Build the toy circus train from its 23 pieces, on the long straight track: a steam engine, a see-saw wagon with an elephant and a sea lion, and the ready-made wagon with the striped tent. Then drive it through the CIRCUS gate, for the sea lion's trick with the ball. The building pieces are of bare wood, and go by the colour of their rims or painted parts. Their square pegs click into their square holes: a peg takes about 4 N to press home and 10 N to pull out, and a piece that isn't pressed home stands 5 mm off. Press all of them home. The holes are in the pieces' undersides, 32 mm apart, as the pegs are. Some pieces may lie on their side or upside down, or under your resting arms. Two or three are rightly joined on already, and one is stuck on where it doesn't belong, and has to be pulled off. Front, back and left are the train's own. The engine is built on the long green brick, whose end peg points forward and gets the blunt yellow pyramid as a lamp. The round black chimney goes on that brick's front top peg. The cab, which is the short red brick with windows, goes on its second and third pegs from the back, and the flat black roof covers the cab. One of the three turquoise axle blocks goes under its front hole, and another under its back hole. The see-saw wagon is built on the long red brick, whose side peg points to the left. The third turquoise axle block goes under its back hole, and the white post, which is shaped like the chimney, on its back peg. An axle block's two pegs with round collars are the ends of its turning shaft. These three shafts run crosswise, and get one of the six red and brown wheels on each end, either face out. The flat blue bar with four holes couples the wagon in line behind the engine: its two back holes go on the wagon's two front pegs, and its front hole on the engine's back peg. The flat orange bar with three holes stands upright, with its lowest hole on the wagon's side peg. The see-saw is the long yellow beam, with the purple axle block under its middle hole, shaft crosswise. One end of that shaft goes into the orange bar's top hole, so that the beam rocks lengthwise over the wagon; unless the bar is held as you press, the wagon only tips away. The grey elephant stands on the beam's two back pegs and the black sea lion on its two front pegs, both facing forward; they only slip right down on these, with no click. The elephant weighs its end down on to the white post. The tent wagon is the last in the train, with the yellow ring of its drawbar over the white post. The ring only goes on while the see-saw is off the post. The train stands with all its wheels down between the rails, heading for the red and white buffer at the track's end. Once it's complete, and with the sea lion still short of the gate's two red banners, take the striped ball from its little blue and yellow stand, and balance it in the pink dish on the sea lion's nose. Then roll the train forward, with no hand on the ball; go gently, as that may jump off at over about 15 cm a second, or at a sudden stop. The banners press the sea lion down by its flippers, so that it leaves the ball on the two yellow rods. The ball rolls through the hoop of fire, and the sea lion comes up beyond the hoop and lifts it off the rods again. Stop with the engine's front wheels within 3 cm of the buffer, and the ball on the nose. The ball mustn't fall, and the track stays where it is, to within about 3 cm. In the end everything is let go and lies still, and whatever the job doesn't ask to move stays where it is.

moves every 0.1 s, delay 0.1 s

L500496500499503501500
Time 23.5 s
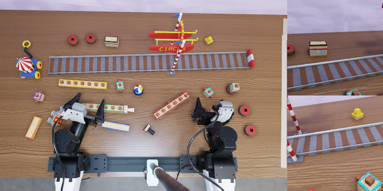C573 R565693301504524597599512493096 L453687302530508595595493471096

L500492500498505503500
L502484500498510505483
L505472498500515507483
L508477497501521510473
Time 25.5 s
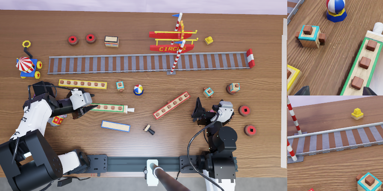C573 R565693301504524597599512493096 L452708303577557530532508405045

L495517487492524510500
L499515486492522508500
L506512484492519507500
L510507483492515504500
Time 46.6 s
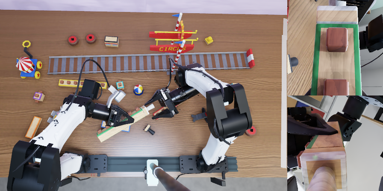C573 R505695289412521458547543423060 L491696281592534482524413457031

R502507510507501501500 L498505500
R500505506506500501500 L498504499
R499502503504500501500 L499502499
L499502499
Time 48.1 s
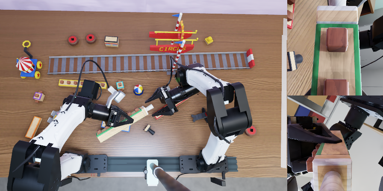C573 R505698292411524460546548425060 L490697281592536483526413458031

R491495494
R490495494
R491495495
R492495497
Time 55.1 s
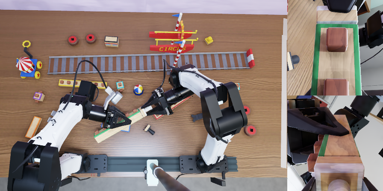C573 R500693289411514457544552426031 L488695280593533483521415452031

R513504509500502496490 L493503496497499502490
R513505509500502496490 L493503496497499502490
R513505509500502496490 L493503496497499502490
R513505509500502496490 L494503496497499502490
R513505509500502496490 L494503496497499502490
R513505509500502496490 L493503496497499502490
R513505509500502496490 L493503496497499502490
R513505509500502496490 L494503496497499502490
R513505508500502496490 L494503496497499502490
R514505509500502496490 L494504496497499502490
R513505508500502496490 L494504496497499502490
R513505508500502496490 L494503496497499502490
R514505509500502496490 L494503496497499502490
R513505509501500495490 L493503496497500503490
R513505508501499494490 L493503497496502503490
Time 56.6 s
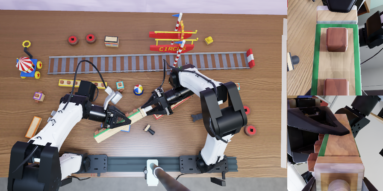C573 R500693289411513457543552426031 L488695280593532483521415452031

R513505508502498494490 L493503497496503504490
R514506507502497493490 L493503496496504505490
R514507505502497493490 L493504494496503505490
R514508504503497494490 L493505493497503505490
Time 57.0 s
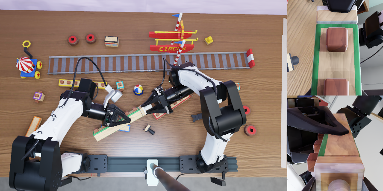C573 R500692290411514457544551426031 L488694281593532481520414453031

R514509504503497494490 L493506493497502505490
R514509504503497494490 L493506493497502505490
R514509504503498494490 L493507493497502505490
R514509504503498494490 L493507493497502505490
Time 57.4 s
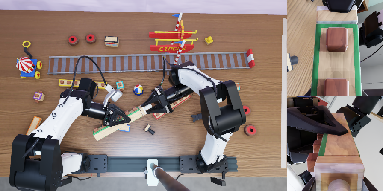C573 R500692290411514456544551426031 L488694281593532481520414453031

R514510504503498494490 L494507493497502505490
R514510504503498494490 L494507493497502505490
R514509504503498494490 L493507493497502505490
R514509504503498494490 L493507493497502505490
R514509504503498494490 L494507493497502505490
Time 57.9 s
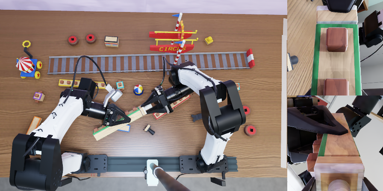C573 R500692290411514456544551426031 L488694282593532480520414453031

R514509504503498494490 L494507493497501505490
R514510504503498494490 L494507493497501505490
R514509504502500495490 L494508491498499503490
R514509504502503497490 L495508490499496502490
R514509504501505498490 L495509490499494501490
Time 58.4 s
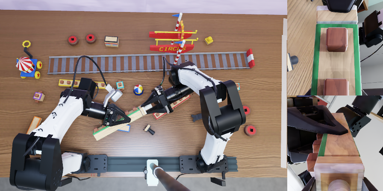C573 R500692290411514456544551426031 L488694281593532481520414453031

R514508506501507498490 L496507491499493501490
R515505509501508498490 L497505494500493500490
R515503511500509498490 L497504496500493499490
R514502514499509498490 L496502499499494499490
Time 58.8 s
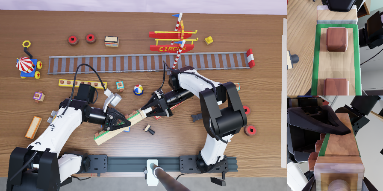C573 R500694287410512457543552426031 L488696278594532486521415452031

R514502515498508498490 L496501501497495499490
R514501516498508498490 L496500502497496500490
R514500516498508498490 L496499502497496500490
R514500516499508498490 L495500501497496500490
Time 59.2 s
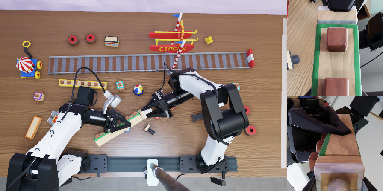C573 R500695287410513458542552426030 L488697278594531487522415452031

R514500515499508498490 L495499501497496500490
R514500515499507498490 L495499501498497500490
R514499515499507498490 L495499501497497500490
R514499515499507498490 L495499501498497500490
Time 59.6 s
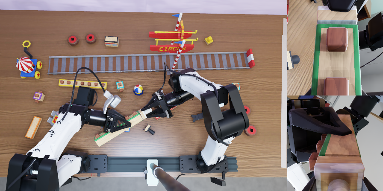C573 R500695287410513458542552425030 L488697278594531488522415452031

R514499515499507498490 L495499502498497500490
R514500515499507498490 L495499502498497500490
R514499515499507498490 L495499502498497500490
R514499515499507498490 L495499502498497500490
R500500500500500500490 L500500500500500500490
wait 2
R501500502
R504500503 L497500499
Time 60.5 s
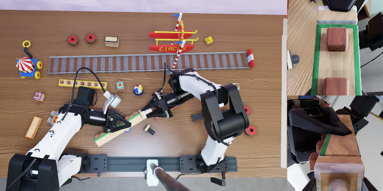C573 R500695287410513458542552425030 L488697278594531488522415453031

R506500505 L495500497
R509500506 L493500496
R511500508 L490500496
R514499510 L489500495
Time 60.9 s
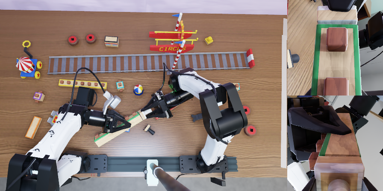C573 R499695286410512457542552426030 L488697277594531488522415452031

R517500512 L489500494
R518501511499503497490 L490501493
R518503511499503496490 L491502493497499501490
R518504511498504496490 L492503492496499501490
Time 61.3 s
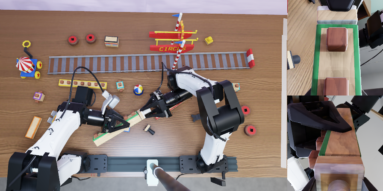C573 R499693286411510456542555427030 L487696278594531487520417449031

R519505511498504496490 L492503493495498501490
R519505512498504495490 L492504493495498501490
R519505512498504495490 L492504493495498501490
R519505512498504495490 L492504493495498501490
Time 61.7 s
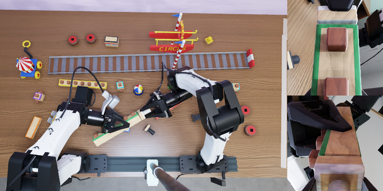C573 R499693286411509456542555428030 L487696277594530487520417448031

R519505512498504495490 L492504493495498502490
R519505512498504495490 L492504493495498502490
R519506512498504495490 L492504493495498502490
R519506512498504495490 L492504493495498502490
R519505512498504495490 L492504493495498502490
R519506512498504495490 L492504493495498502490
R500500500500500500490 L500500500500500500490
hold
R497500499 L504500503
R497501499 L503500502
R498500499 L503500503
R500497502 L500498503
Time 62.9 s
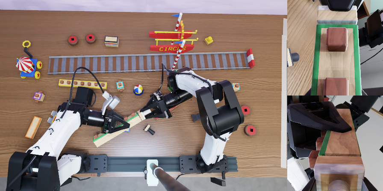C573 R499694286411509456542553426030 L487696277594531487521415451031

R503496504503500501490 L498497501504501499490
R503496503 L498497501504501499490
R505496504 L496497500503500499490
R507497506 L494497499
